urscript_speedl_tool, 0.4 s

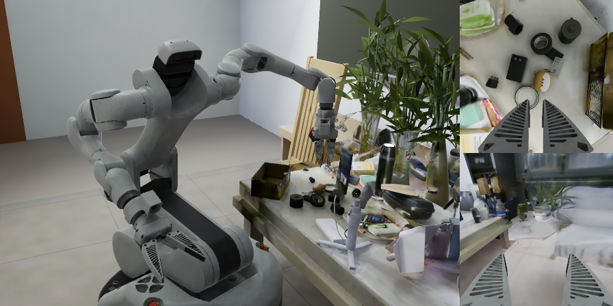R -120 672 997, 62 38 -69, -74 0 -67, 119. L 405 723 1845, 3 100 -8, -96 4 26, 25. Base. Camera 846, 0 34 94, 100 0 0

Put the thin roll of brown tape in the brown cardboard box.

speedl(in_tool([0.000, 0.000, 0.000, 0.00, 0.00, 0.00]), a=5) # right
rq_move(2) # right
speedl(in_tool([-0.041, -0.011, 0.005, -0.05, -0.08, 0.09]), a=5) # left
rq_move(199) # left
set_base([0.000, 0.000, 0.000])
